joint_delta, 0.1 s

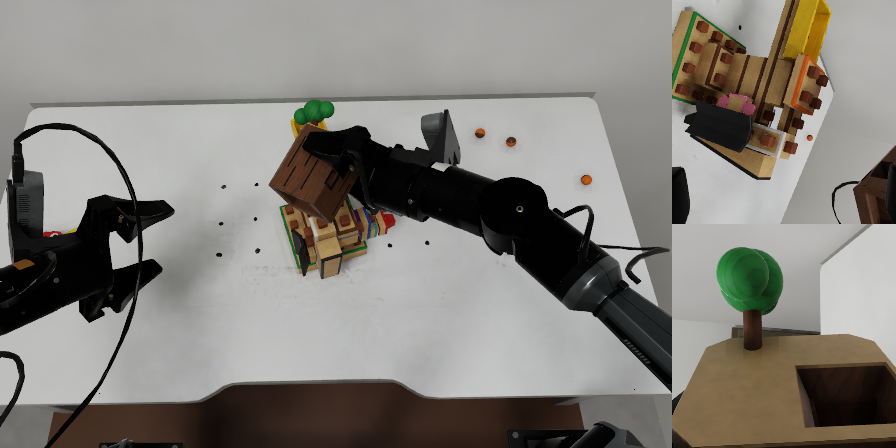R joints 35 83 -67 75 20 -4, 324 11 358, 54 79 -28, 4 -35 -94, 72. L joints 20 53 -50 -53 67 -19, 245 216 319, 59 -59 -55, 42 -36 83, 86. Camera -1 4 850, 44 0 -90, -2 -100 -1

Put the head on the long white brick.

R531503501472404447459 L541538499559501564495
